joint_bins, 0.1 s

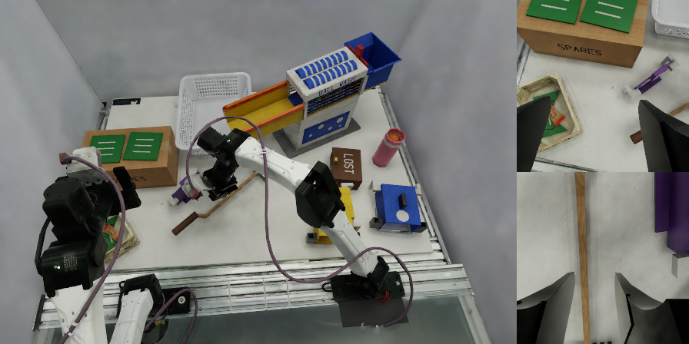R joints 49 137 127 -67 -27 -77, 302 113 77, -20 45 -87, 79 61 13, 38. L joints 8 38 64 -50 0 0, 212 333 303, 90 13 -42, 14 -99 0, 82. Camera -141 10 932, 51 -3 -86, -7 -100 -1

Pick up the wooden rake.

128 128 123 133 128 129 115 128 128 128 128 128 128 255
